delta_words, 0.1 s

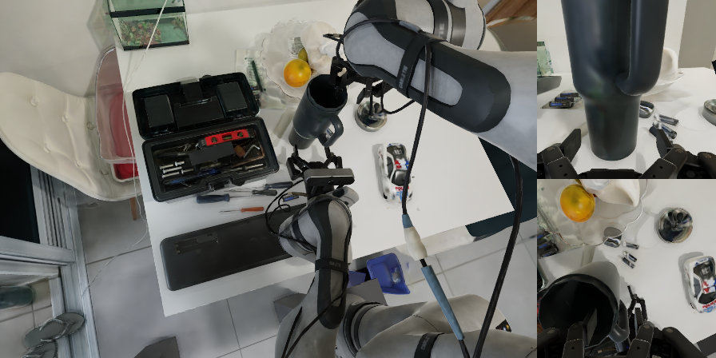R 276 605 402, 1 100 -3, 97 -2 -22, 50. L 245 818 369, -8 22 97, 100 0 8, 89. Camera 872, 14 94 30, 99 -15 0

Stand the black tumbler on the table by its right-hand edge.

R down 16 tipaway 1 open 1 L left 3 up 9 near 20 tipnear 1 cw 3
